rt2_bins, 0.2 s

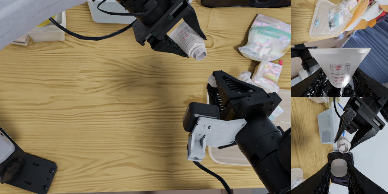R 220 -103 265, 73 59 -35, 42 3 91, 26. L 284 -46 248, -5 -83 -56, 65 -45 61, 42. Camera -2 -1 707, 34 0 -94, 30 -95 11

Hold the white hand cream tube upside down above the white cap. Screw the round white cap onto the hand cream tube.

0 128 128 128 128 128 128 196 128 128 128 128 128 128 255
